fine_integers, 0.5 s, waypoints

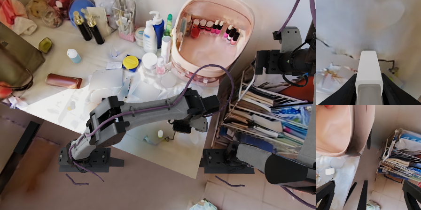R 279 -357 308, 50 1 -87, 1 -100 0, 90. L 133 -99 73, -1 2 -100, -98 18 2, 29. Camera -39 -5 796, 33 0 -94, 1 -100 0
27873,-35652,30813,-30324,-204,-8079,8960,13258,-9915,7281,-20134,24105,350,2932

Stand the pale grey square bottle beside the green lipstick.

27871,-35643,30815,-30321,-206,-8078,8960,13653,-10033,6677,-20412,23825,95,0
